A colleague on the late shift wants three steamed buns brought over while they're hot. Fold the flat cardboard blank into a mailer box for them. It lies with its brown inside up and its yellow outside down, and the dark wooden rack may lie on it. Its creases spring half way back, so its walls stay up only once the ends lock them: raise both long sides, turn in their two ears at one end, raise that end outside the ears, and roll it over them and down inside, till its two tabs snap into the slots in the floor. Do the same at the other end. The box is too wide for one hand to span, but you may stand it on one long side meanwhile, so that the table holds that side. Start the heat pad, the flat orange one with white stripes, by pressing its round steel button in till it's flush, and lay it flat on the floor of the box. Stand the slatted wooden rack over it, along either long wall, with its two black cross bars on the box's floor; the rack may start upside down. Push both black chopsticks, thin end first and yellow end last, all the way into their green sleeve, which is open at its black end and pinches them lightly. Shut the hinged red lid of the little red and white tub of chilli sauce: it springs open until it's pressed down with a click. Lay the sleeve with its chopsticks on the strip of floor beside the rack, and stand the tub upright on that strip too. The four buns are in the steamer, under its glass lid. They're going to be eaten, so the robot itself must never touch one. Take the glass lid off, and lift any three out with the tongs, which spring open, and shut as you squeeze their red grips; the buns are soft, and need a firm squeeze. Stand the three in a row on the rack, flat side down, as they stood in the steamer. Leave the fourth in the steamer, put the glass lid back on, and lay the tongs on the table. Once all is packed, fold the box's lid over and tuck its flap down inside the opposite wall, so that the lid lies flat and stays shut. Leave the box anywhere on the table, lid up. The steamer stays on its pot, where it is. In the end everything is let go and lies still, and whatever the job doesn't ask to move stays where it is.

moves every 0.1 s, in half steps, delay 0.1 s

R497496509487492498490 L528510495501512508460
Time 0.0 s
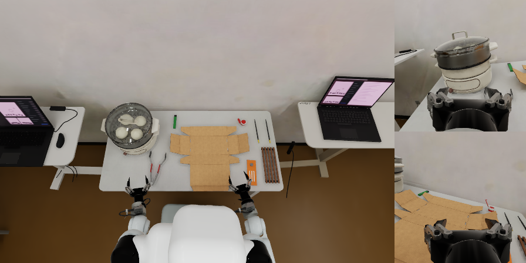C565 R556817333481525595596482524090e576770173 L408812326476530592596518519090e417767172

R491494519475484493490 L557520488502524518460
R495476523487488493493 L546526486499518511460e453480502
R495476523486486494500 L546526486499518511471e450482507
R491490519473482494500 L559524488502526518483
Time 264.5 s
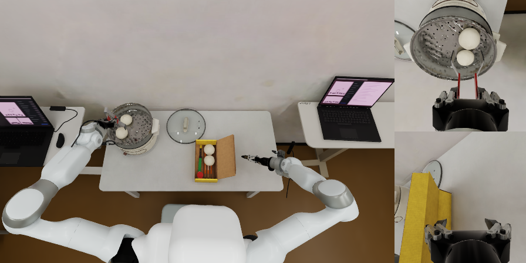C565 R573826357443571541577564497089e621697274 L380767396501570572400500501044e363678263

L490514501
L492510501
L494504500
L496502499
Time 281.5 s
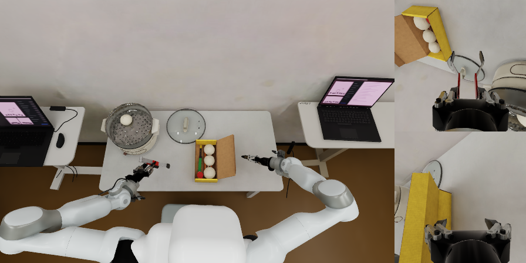C565 R573826357443571541577564497089e621697274 L434792342536556574410542512044e356689250

L496500501468446431500e481544452
L504496501466442420500
L503492503467440422500
L503496501465440423500
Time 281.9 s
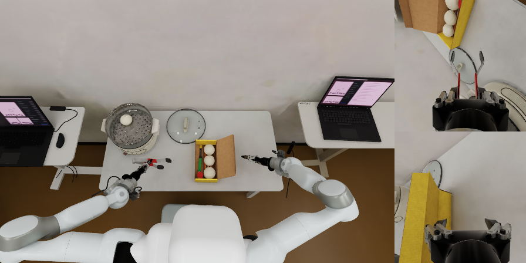C565 R573826357443571541577564497089e621697274 L431792343534557575444576467044e354693243

L507494502467442422500
L503496503467442422500
L501496504467440422500
L497496505465440423500
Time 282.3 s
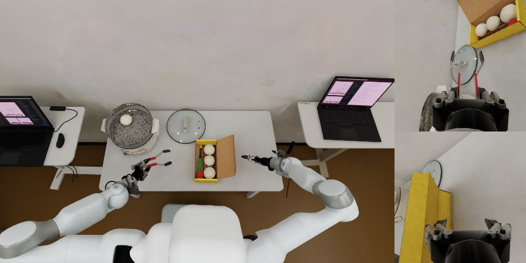C565 R573826357443571541577564497089e621697274 L431792343534558574515575435044e353697239

L499498504465440423500
L490518509476454451500
L488542510486472477500
L488554508488474481500
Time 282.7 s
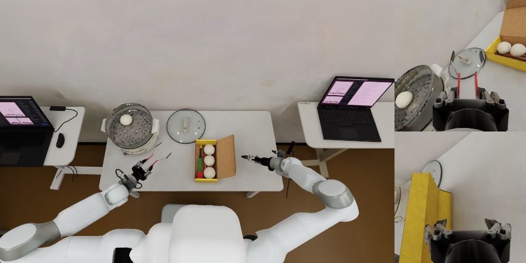C565 R573826357443571541577564497089e621697274 L430795343532559574566542438044e352701238

L487558506486472481500
L489560506486474483500
L490562507486474483500
L487568506484472484500
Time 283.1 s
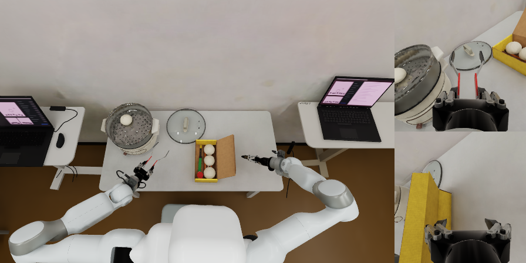C565 R573826357443571541577564497089e621697274 L428806345526562574582527449044e351714240

L490572507486472483500
L492574507487474485500
L493576504488474487500
L493554504493482492500
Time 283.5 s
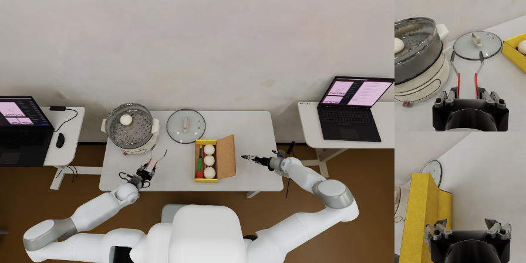C565 R573826357443571541577564497089e621697274 L426820346519566572593512464044e353728241

L497556503494482494500
L495568506494478494500
L501570502491480492500e517554515
L494568502492480494500e517546515
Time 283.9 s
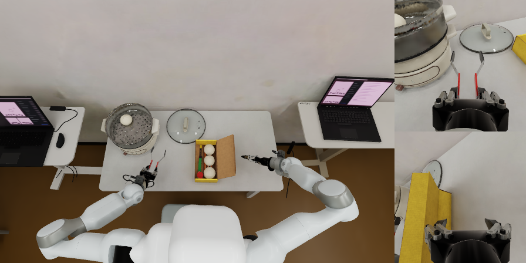C565 R573826357443571541577564497089e621697274 L426833346513569571597505477044e356741243

L496560508496482495500
L501558504496486495500
L496550501496488495500
L496528499497492497500
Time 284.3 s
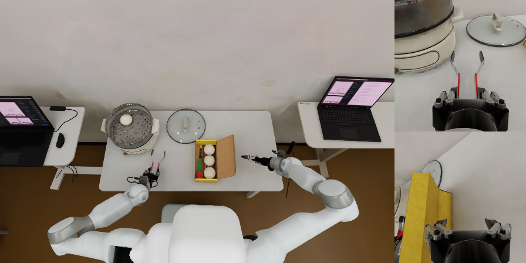C565 R573826357443571541577564497089e621697274 L427844347508571570599500488044e360750245

L495524497
L497524499
L499526498
L499522498
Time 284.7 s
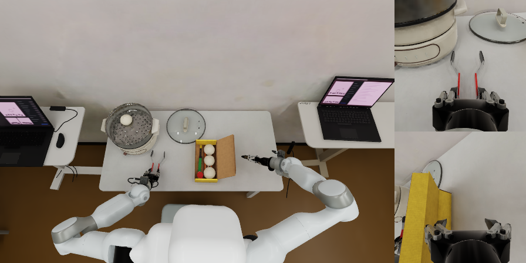C565 R573826357443571541577564497089e621697274 L426849347507571570600499490044e361753245

L499520498
L499520498
L499520498
L499518498
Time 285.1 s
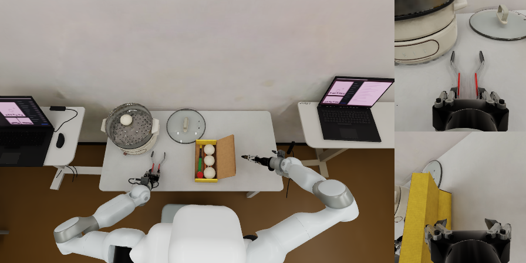C565 R573826357443571541577564497089e621697274 L426852348507571570600499490044e362755245

L499512498500500500528
L499506498500500500528
L501504497500500500518
L501504496500500500505
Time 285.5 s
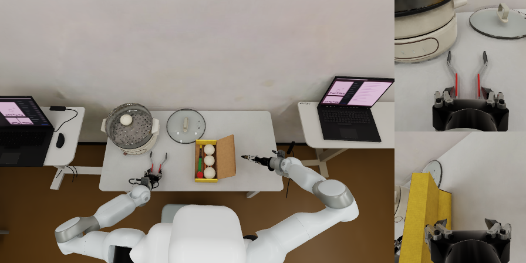C565 R573826357443571541577564497089e621697274 L426853348507571570600500490069e363755245

L501506496
L501506496
L499502498
hold
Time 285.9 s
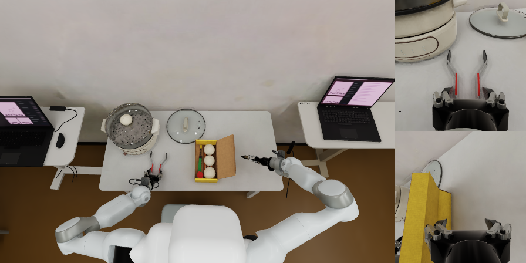C565 R573826357443571541577564497089e621697274 L426854347507571570600499490072e362755245

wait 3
L498460501
L498420501
L533410532503510510483
L566426555502522518483
L579432565502524518489
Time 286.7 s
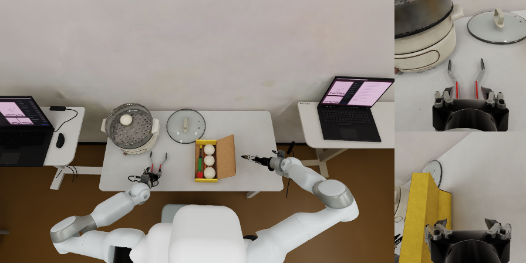C565 R573826357443571541577564497089e621697274 L429842349506573568599506485063e361752247

L569434566503524522500
L572434563505524522500
L572434563504524520500e531502591
L562448556502522518500e520468605
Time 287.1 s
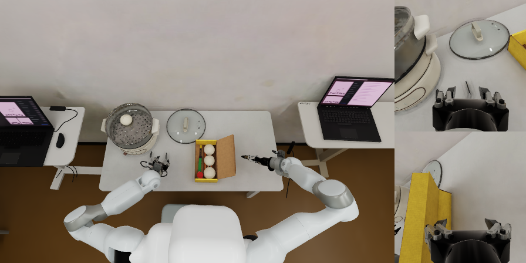C565 R573826357443571541577564497089e621697274 L444830362507574567592521468056e368759261

L545456555502518518500
L538464549501516516500
L536470556503516516500
L536478560502518518500
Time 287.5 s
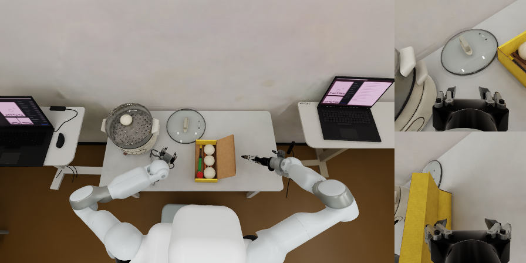C565 R573826357443571541577564497089e621697274 L455822372507574567584531456056e373749281

L533482559501516516500e540422592
L527486567503516516500
L524498570501516516500
L521502567501514516500e555442567
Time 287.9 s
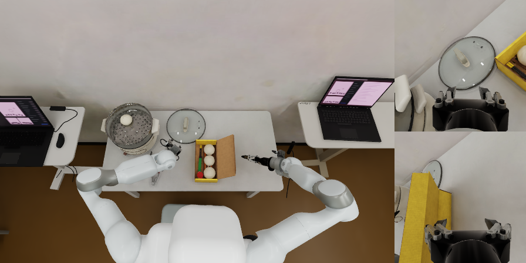C565 R573826357443571541577564497089e621697274 L463819384508575566574540446056e381736298

L516506570502514518500e557446560
L512512572502516518500
L510514570501514516500
L507516569501514516500e566458544
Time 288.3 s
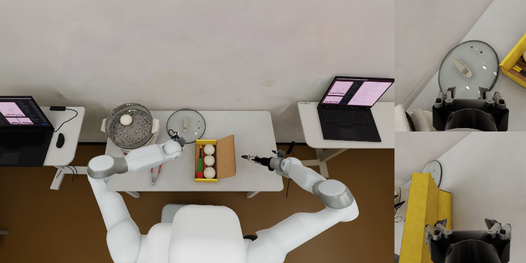C565 R573826357443571541577564497089e621697274 L468822397507576565561548437056e393727310

L510516570501514516500e575450545
L505512568503514516500
L498506547504508511500
L499506536501504508500e548472520
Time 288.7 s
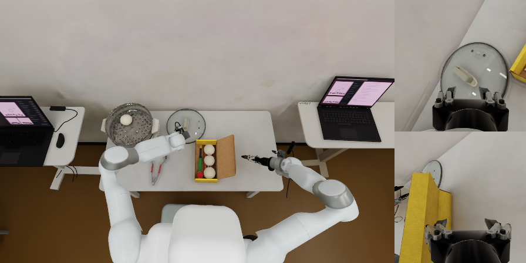C565 R573826357443571541577564497089e621697274 L471826409506576564549554432056e407721318

L507506536501506508500e555466522
L504498539503508510500
L497502530501506508500
L500502525502504506500
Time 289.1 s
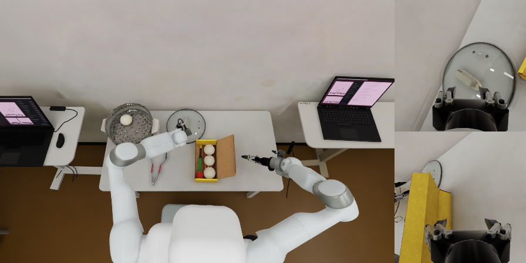C565 R573826357443571541577564497089e621697274 L473828415505577564542556429056e415717321

L502500520e532484509
L502504514501502502500e532482507
L500498519502504506500
L500498521501504504500
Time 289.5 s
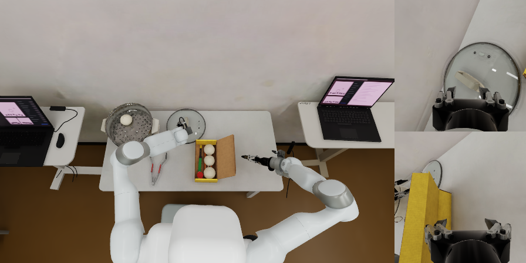C565 R573826357443571541577564497089e621697274 L474829418505577564539558428056e421716323

L503498516501504504500
L501500508502536533500
L501500502504570560500
L497494505507580567500
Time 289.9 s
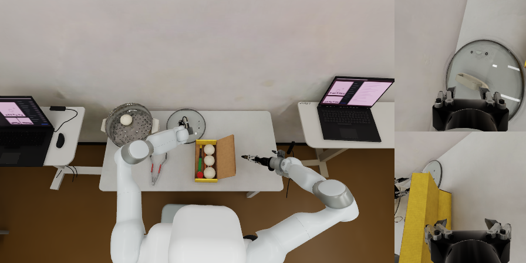C565 R573826357443571541577564497089e621697274 L475829420505577564514563424056e427713323

L490494503507580569500
L494498500507580569500
L494498500507580569500e546478498
L493498498505580570500e514492498
